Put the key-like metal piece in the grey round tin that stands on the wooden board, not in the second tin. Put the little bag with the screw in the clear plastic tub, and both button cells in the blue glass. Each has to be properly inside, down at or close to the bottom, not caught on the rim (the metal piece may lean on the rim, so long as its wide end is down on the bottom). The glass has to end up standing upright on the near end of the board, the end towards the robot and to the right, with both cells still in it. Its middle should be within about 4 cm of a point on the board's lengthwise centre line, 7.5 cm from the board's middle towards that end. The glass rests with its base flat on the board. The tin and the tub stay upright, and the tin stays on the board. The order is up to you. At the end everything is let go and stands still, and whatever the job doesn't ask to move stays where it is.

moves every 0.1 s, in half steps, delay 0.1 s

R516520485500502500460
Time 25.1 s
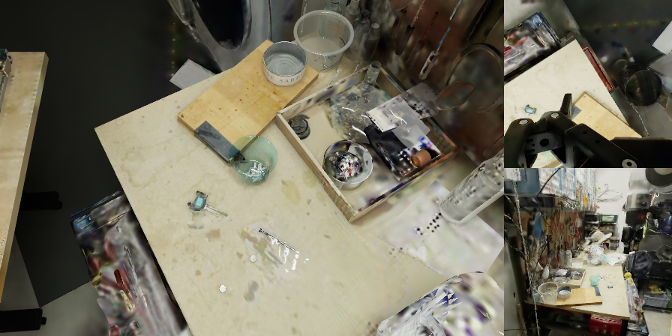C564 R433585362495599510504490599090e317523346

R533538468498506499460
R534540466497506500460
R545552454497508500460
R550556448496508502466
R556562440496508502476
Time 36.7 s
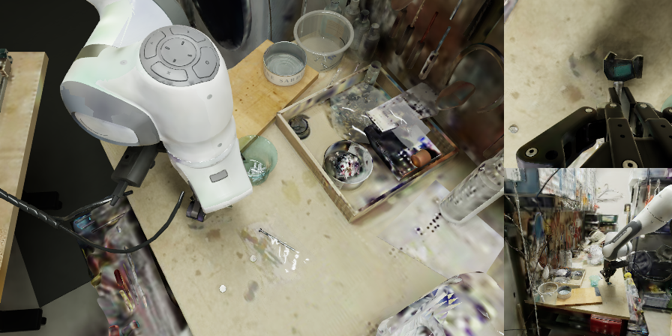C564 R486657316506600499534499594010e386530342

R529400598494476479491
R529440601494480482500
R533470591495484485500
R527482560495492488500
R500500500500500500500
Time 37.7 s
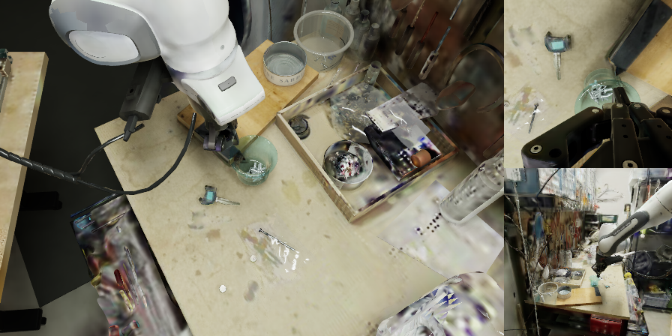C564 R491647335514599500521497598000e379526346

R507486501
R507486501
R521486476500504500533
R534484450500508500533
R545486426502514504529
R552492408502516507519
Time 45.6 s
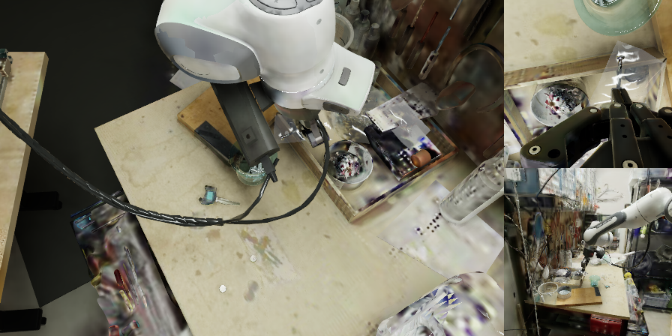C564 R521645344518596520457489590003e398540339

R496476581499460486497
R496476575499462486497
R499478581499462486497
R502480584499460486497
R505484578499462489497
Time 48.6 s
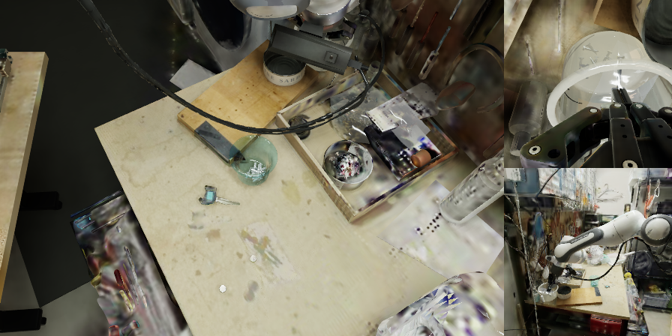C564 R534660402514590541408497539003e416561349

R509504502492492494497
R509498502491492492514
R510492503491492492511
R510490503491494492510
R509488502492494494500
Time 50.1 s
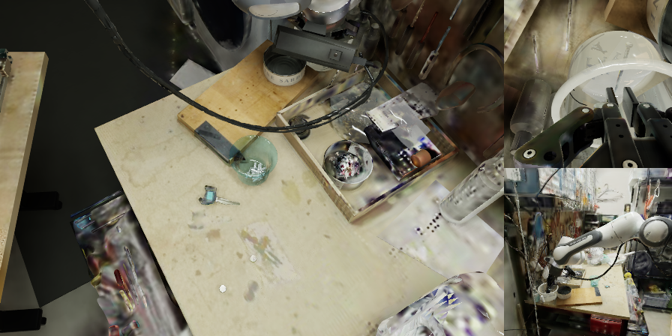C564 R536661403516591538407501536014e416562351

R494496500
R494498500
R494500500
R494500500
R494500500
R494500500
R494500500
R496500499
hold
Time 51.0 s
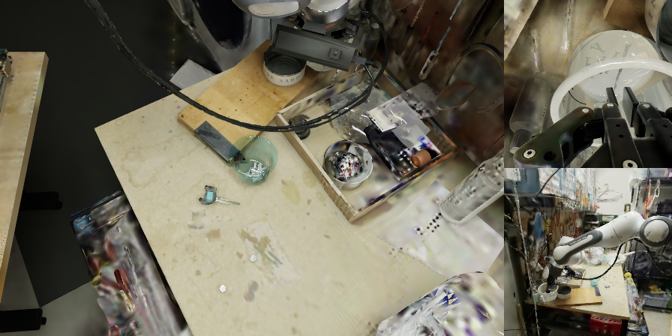C564 R535661403516591538407501536014e416562351

hold
hold
hold
hold
hold
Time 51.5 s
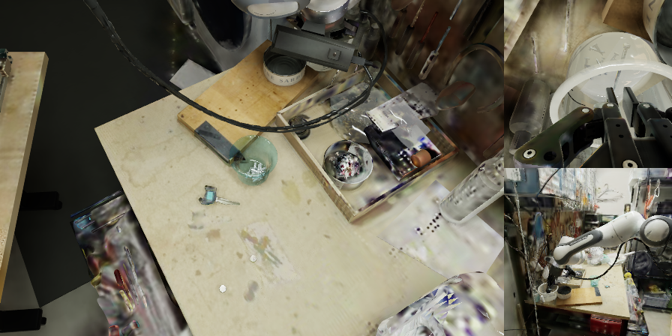C564 R535661402516591537407501536014e415561350

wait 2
R497468497
R497436492
R484412463499508502519
R470400437498514506519
R456426415497522510515
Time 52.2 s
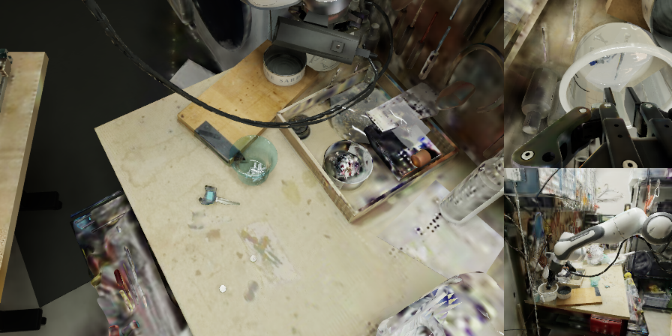C564 R535651399518591537408502538028e413557349

R447456405495528512505
R445484401494530513500
R454500424495524512500
R460502427495524509500
R463500426495526509500
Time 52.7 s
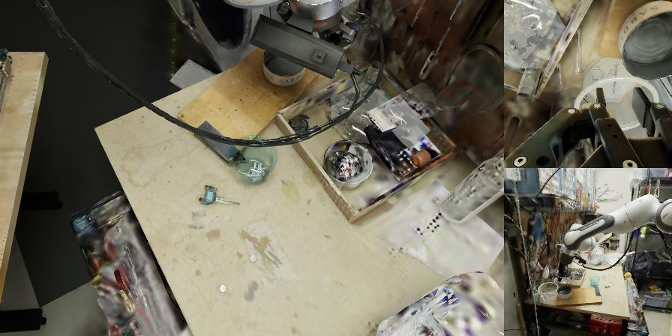C564 R529645384517593533413498550033e406547345

R464498416495530509500
R472494431496526505500
R473494427496526505500
R474494423495528506500
R472496413495530506500
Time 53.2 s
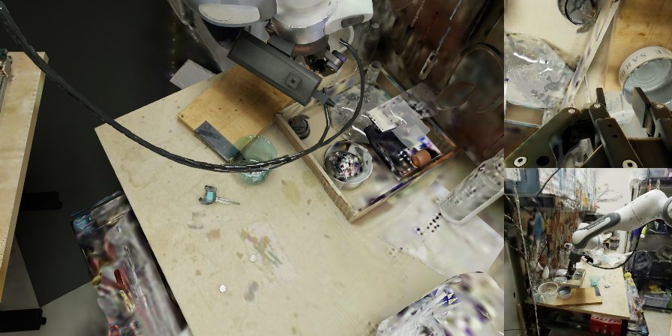C564 R522645369516595528423494564033e400541343

R478496431496526505500
R477496428496526505500
R477496425496528505500
R476496417495530506500
R483496430496524505500
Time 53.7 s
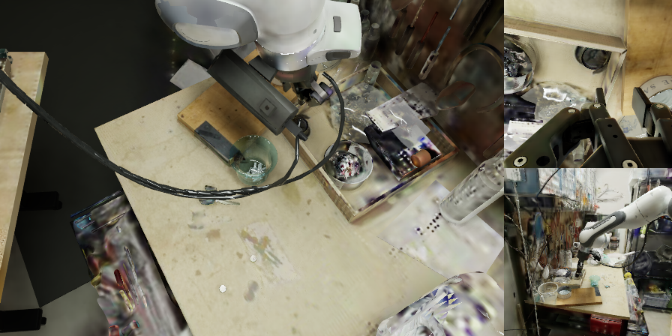C564 R517646354516596523435493575033e396538341

R483496428496526505500
R480498425495526506500
R476498414494530508500
R480498431495524506500
R479496427495524506500
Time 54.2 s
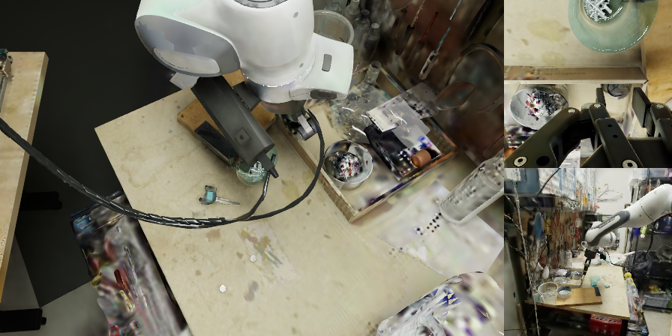C564 R513646340516597518448492585033e394536340

R477496422494526508500
R473496411492528509500
R479496427494522508500
R477496425492522509500
R475496421494524510500
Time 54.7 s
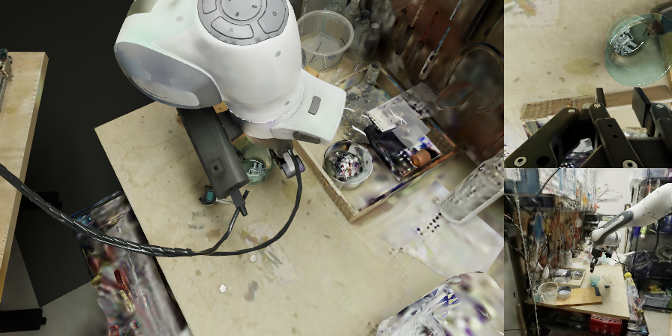C564 R509646327515598515460492591033e392535338

R473498411492528512500
R479496427492522509500
R478500424492524509500
R478504421494526510500
R475510413492530512500
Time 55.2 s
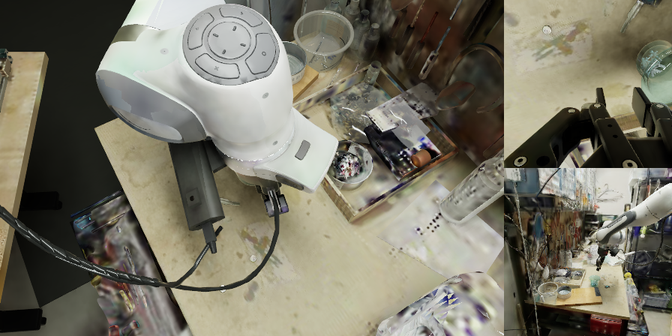C564 R505647313512599510475493597033e391535336

R482508429494522510500
R486526433494526510500
R491542434492532512500
R492552438492532512500
R499568446491532513500
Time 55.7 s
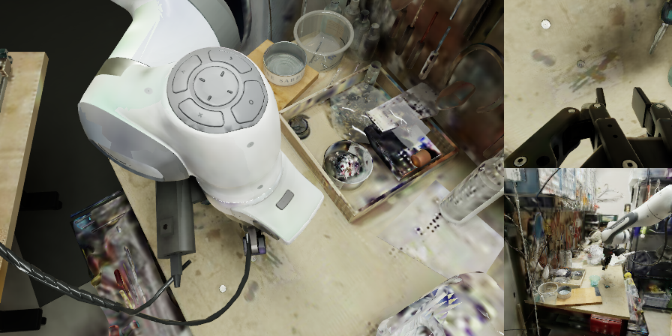C564 R499650300508599506493494600033e391535334

R507574458491530511500
R516574469489526509500
R525566474489522507500
R529550478490518505500
R533540480490510502500
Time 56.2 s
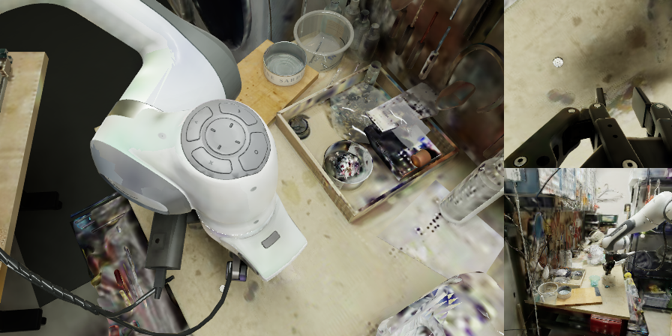C564 R495661295502600504510496599033e396539332

R531534482492506501500
R530528483492502501500
R530524483492502501500
R531522485492500501500
R531520485493500499500
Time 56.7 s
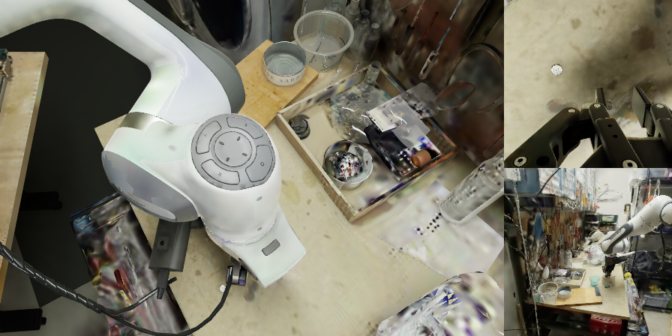C564 R495666295501600503514497599033e398541332

R530520486493500499500
R529520485493500499500
R529518488493500499500
R529518488493500499500
R529516488493500499500
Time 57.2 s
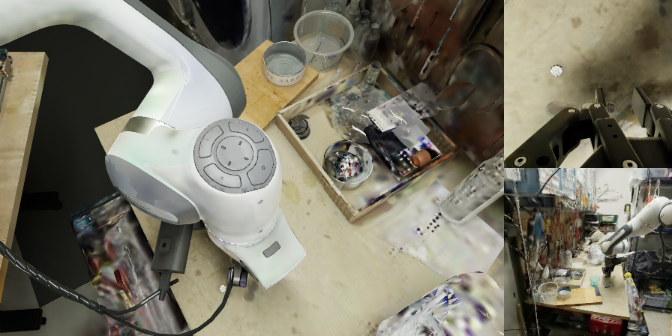C564 R496668295501600503514497599033e399542331

R529516488493500499500
R529516488493500499500
R529516488493500499500
R529514488493500499500
R529512488494500500500
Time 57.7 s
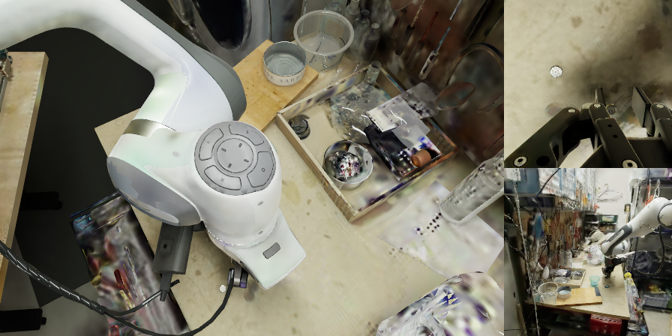C564 R496669294501600503514497599033e400543331

R528510489494500500500
R528510489494500500500
R523510488494500500500
R518508492
R509508492
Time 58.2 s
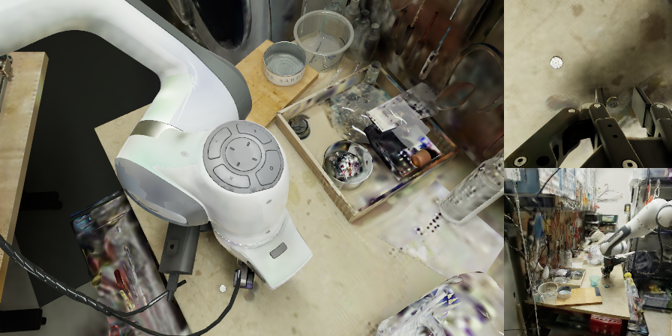C564 R499669294502600501514499599033e401544331

R505508494
R501508498
R498508499
R497508500
R497508500
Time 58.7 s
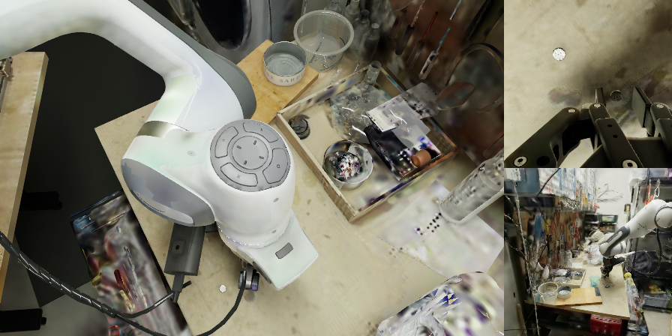C564 R500669293502600500514500599033e402545332

R494508500
R496508502500500503467
R494508500500500503467
R496508502502500501471
R495510509502500501482
R495510512502500501490
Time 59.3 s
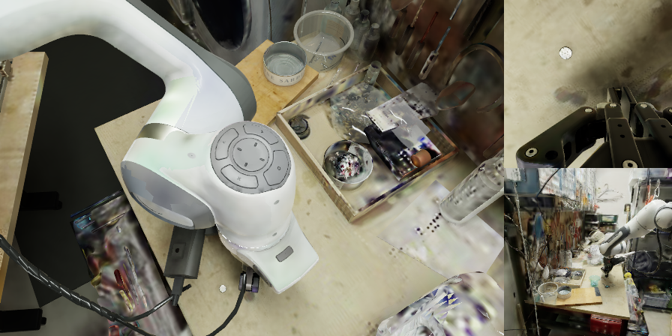C564 R500669291502600499514501599010e402545332

R495510512502500501490
R495510512502500501490
R495510512
R495510512
R495510512
R495480512
R495452515
R494412532
R492372543
R489358575
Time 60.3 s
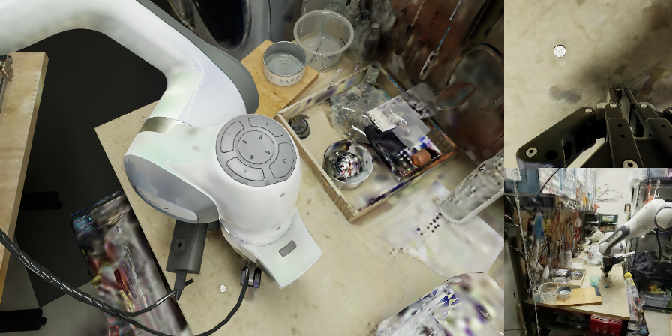C564 R501665294501600500514500599010e401543333

R482360601
R478396612
R471432614
R466458608
R467478601
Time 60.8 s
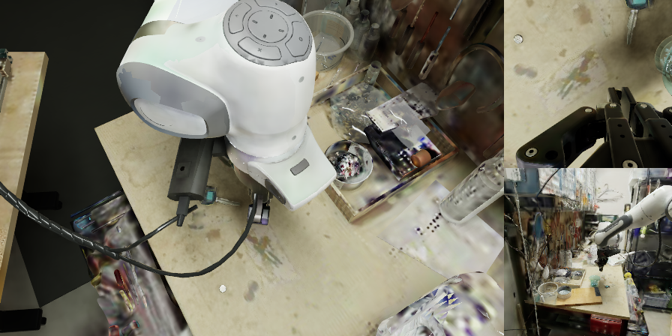C564 R502650311501600499514501599010e395537339

R469488597
R472490592
R475486566
R481498544
R484508525
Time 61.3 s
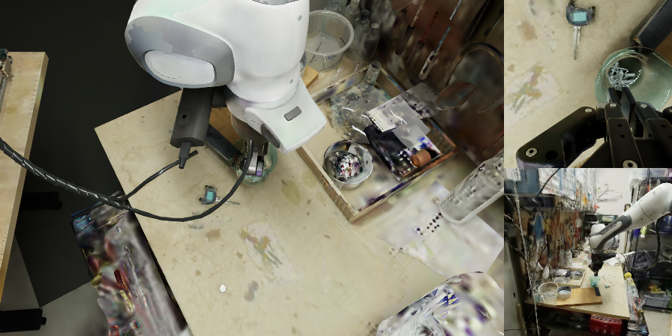C564 R501652328499600500514501599010e394536344

R486514517
R488518514
R494516510
R497514510
R498510509
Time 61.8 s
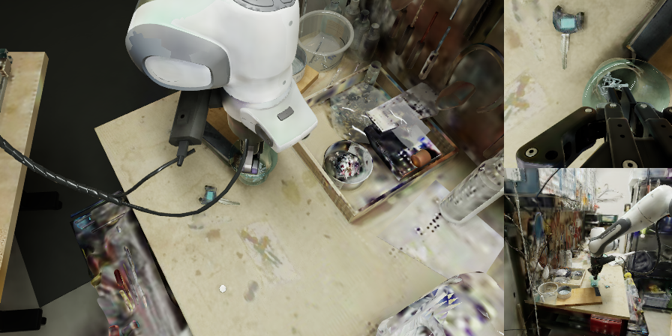C564 R499658331499600500514501599010e395536344

R499506507
R499504507
R499504507
R498500506
R498494506
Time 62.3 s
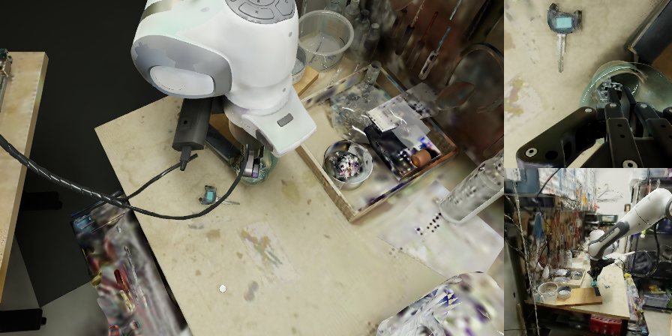C564 R500662331499600499514501599010e396538344

R498490506
R498486506501500496514
R498484506501500496505
R498484506501500496505
R496486505
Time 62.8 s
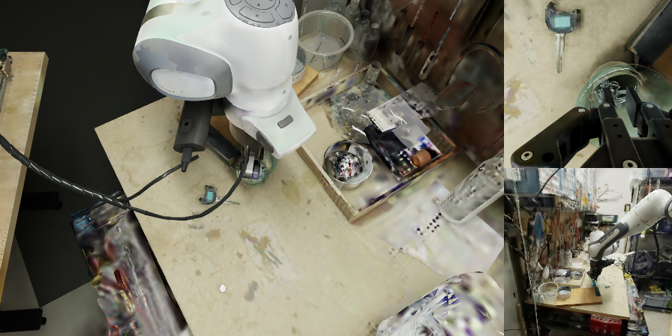C564 R500662331500600499514501599015e397538345

R493486502
R492488501
R490490499
R493492499
R496496499
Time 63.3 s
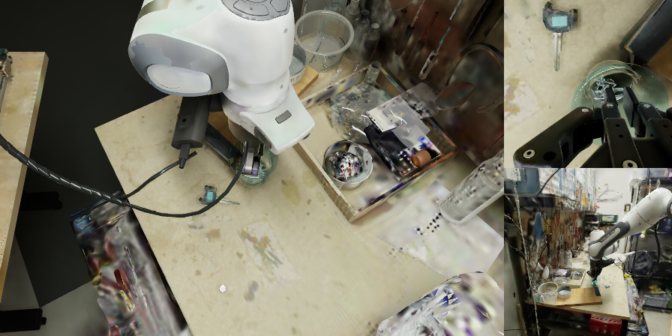C564 R500660332501600500514500599015e395537345

hold
hold
R501504498
R503504500
R503504500
R503502500
R503502500
R503502500
R503502500
R503502500
R503502500
R503502500
R503502500
R503502500
R503502500
R503502500
R503502500
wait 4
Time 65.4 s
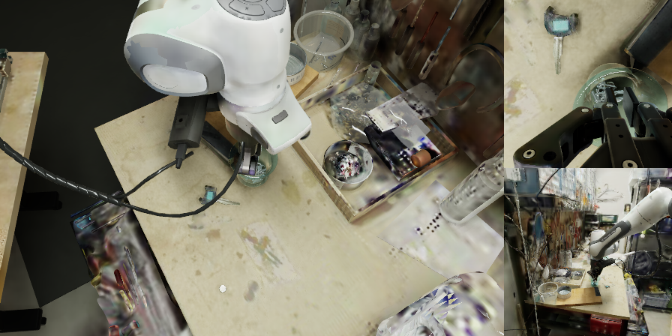C564 R499660332501600500514500599015e394536344

hold
R503468500
R501438498
R493408478500500500518
R477386456500500503518
R463408429500500503515
R455436411502498504505
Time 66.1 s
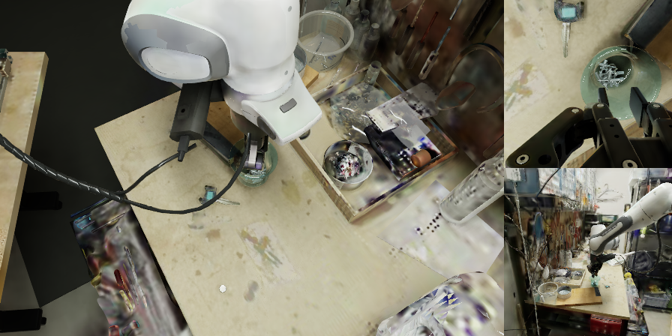C564 R501650329503600499515500599031e392535344

R451470403
R456490431
R457498437
R458496438
R456496428
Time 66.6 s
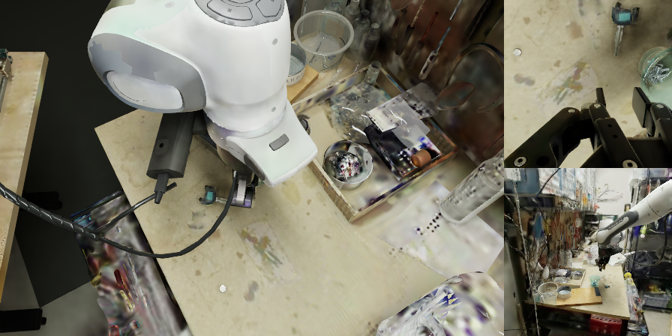C564 R497645312502600498515502599033e389532340

R461496443
R461500441506498502500
R463504439506498502500
R460506429506498502500
R467506446507498501500
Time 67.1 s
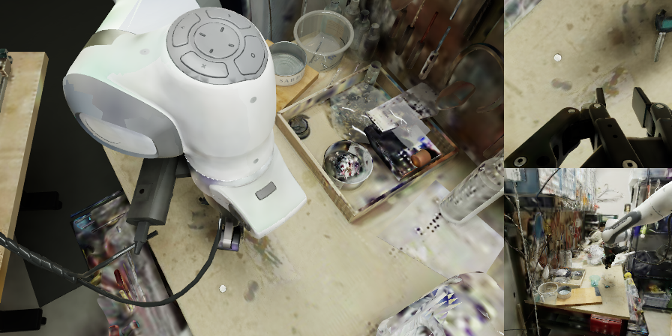C564 R493645296501600497514503599033e388533336

R469524447507498501500
R475540450507498501500
R476556442506498500500
R484546457
R489558470
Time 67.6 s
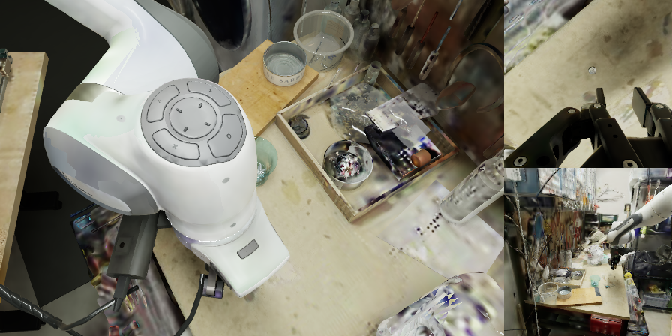C564 R488651284500600498514502599033e390535333

R494562482
R498564490
R497562492
R495550493
R495540496
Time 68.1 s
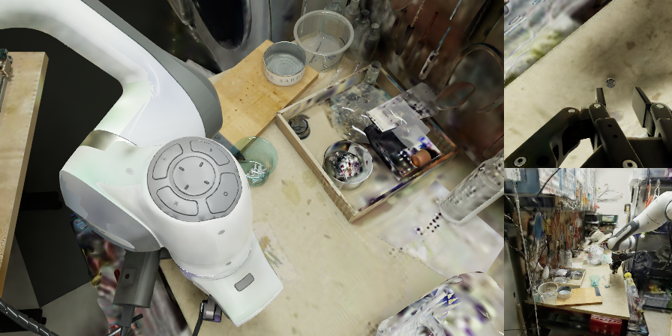C564 R488662281500600498514502599033e394538330

R496530499
R496520502
R497514503
R497512503
R496510505
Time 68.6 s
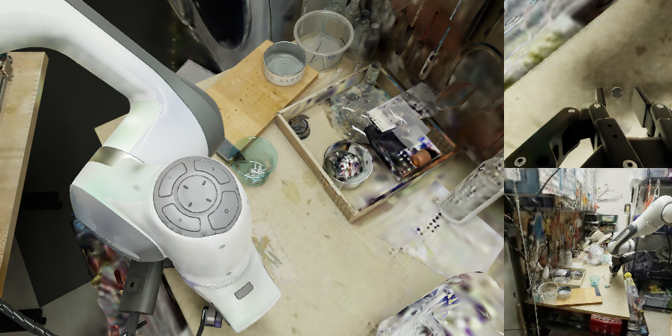C564 R488667281500600498514502599033e397541329

R496510505
R496510505
R496508505
R498508506
R498508506
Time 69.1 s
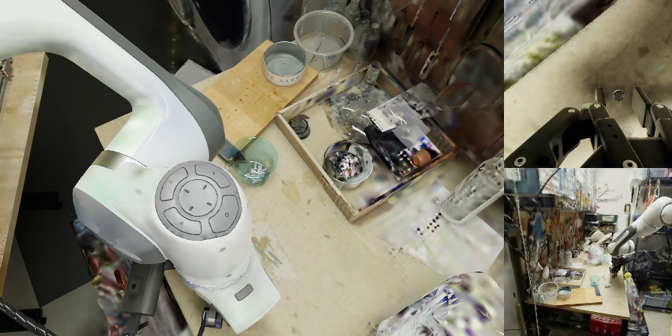C564 R488669280500600498514502599033e397541329

R498508506
R498508506
R498508506
R498508506
R496508505
R496508505
R496508505
R493508505
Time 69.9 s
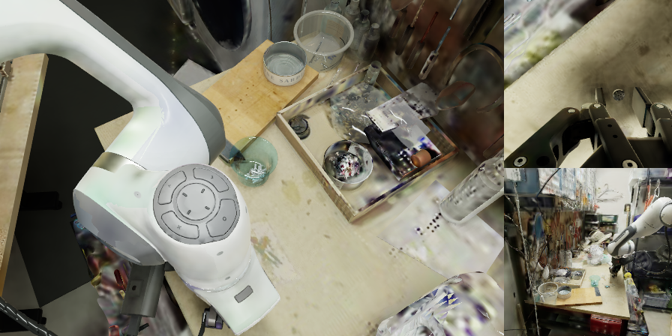C564 R488669280501600499514501599033e398542329

R493508505
R493508505
R493508505502500501467
R493508505502500501467
R492510506502500501470
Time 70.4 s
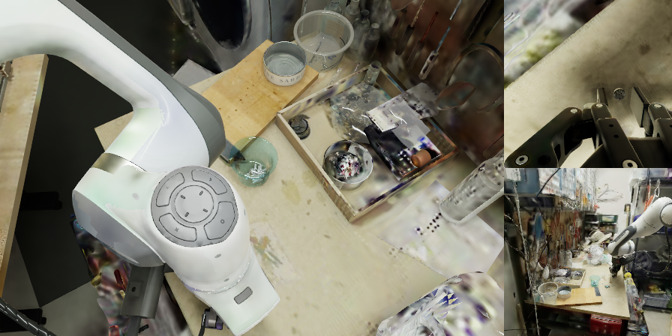C564 R488669280502600499514501599019e397542329

R492510509502500501481
R492510512502500501491
R492510512502500501490
R492510512502500501490
R492510512
R492510512
R492510512
R494480513
R493452515
R497410531
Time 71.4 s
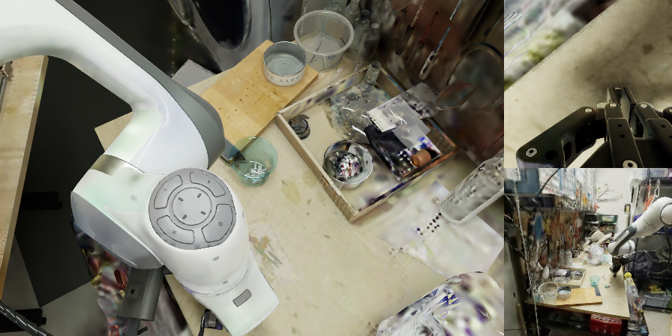C564 R488669280502600499514501599010e397541329

R499370547
R503364568
R505376580
R503398586
R500432589498504506490
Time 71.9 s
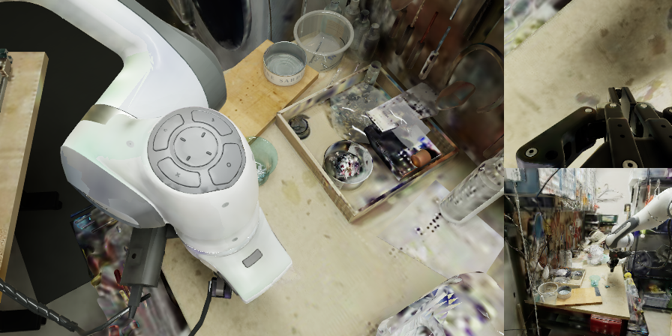C564 R492654290503600501512498599010e392536333

R499452591498504506490
R500464589496504505490
R493470560496504505490
R493470560495506503490
R496468563495506503490
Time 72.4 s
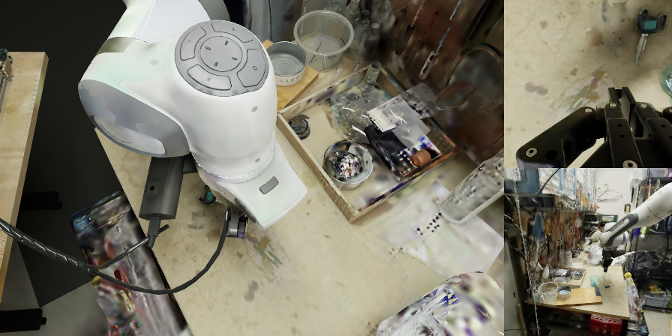C564 R495650307503600503511497599010e390534338

R500468577495506503490
R499468560495504503490
R499474562495504503490
R499480562495504503490
R503484568495504503490
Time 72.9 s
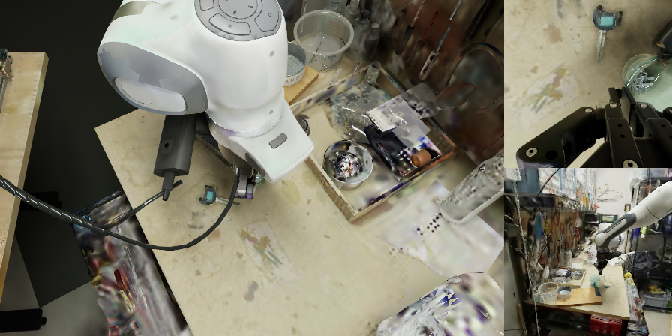C564 R498650320502600503512497599010e390533341

R501484554493504502490
R500502537493504502491
R499514517493506502490
R500524506493506502490
R504526498493504499490
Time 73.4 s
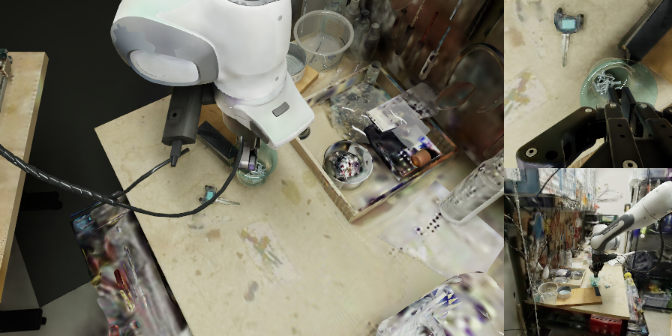C564 R498653331501600503512497599010e391534344

R505522497493504499490
R507514495493504499490
R505508497493504499490
R505504497493504499490
R505502497493504499490
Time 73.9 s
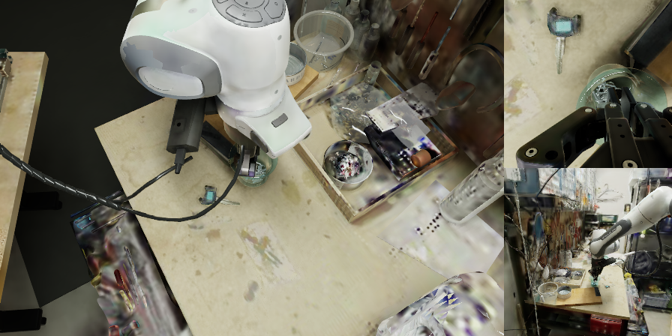C564 R498660332501600503512497599010e394536344

R505502497493504499490
R505498494493504499490
R505494494493504499490
R505488494493504499490
R505486494494504498514
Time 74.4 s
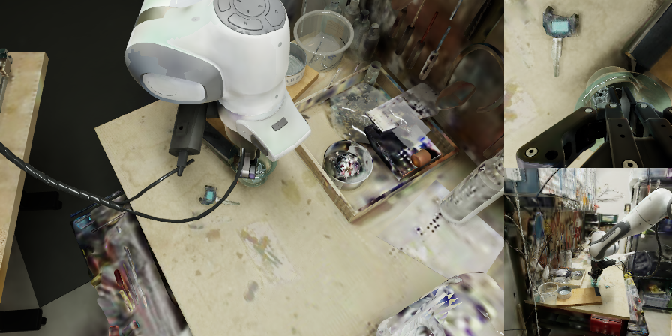C564 R499662332500600503512497599010e395537344

R505484494494504498505
R504484493493504499505
R502484494
R501484496
R501486496
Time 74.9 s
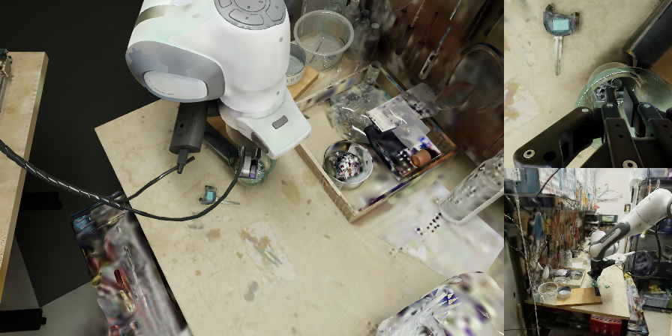C564 R499662332501600500514499599015e396537344

R498488496
R498492496
R496496499
R494500500
R494502500
